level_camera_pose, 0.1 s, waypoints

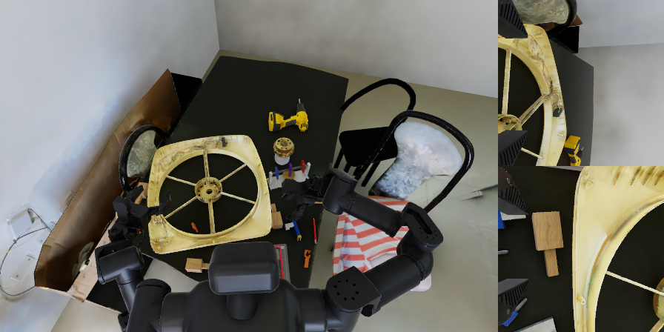R 143 1101 542, -39 92 3, -2 -4 100, 81. L -375 965 571, 25 27 93, 97 -2 -25, 108. Camera 1185, -1 82 57, 100 2 0
R536775385461592503498496600081 L406741393525527593597498475108

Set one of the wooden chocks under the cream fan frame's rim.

R534776383464593499490498600082
